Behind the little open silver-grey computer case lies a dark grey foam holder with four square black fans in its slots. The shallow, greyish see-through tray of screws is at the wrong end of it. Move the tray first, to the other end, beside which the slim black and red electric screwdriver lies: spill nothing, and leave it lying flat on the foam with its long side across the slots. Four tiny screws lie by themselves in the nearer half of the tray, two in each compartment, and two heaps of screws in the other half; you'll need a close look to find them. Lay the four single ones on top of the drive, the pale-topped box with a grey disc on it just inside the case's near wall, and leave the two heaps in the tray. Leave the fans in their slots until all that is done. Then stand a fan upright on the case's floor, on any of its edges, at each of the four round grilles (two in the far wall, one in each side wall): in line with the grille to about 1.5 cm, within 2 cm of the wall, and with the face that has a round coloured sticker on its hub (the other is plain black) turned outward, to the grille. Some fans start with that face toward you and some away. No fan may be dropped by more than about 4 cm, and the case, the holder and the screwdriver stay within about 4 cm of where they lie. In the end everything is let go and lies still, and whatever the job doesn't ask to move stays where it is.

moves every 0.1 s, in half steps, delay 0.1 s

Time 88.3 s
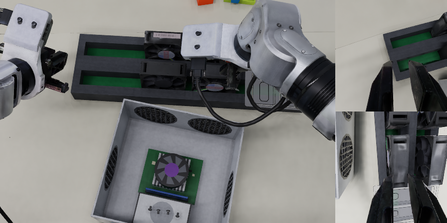C570 R522652324481597516508485599016e551599275 L458644328525568569594500465017e434618257

R498496502
hold
hold
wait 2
R498518502500500498531
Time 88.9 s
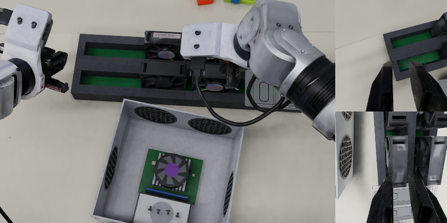C570 R522651324481597516507485599016e551599275 L458644328525568569594500465017e434618257

R498534504500498498531
R498542504500498500517
R502536504
R500528504
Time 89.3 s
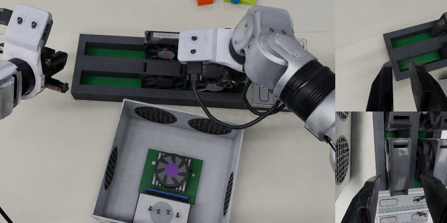C570 R521656325482597516506484599046e550602276 L458644328525568569594500465017e434618257

R500524504
R500524504
R500522502
R502522502
